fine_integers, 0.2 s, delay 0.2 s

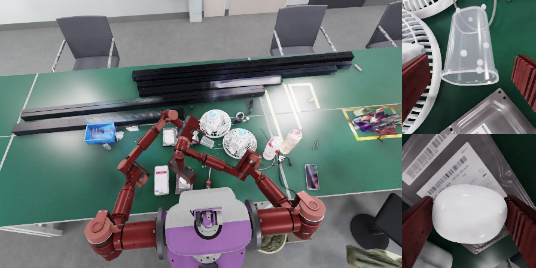R 321 100 63, -6 -1 -100, -71 -70 5, 53. L 583 -24 66, -18 -66 -73, -80 53 -28, 65. Camera -98 21 1300, 50 -3 -87, -9 -100 -1
32093,9976,6276,28714,-11971,-883,5304,58306,-2373,6617,10909,-23068,7593,6466

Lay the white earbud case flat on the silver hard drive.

31829,10033,4737,28590,-11902,-972,7184,57119,-5423,3482,10848,-23090,7556,6387
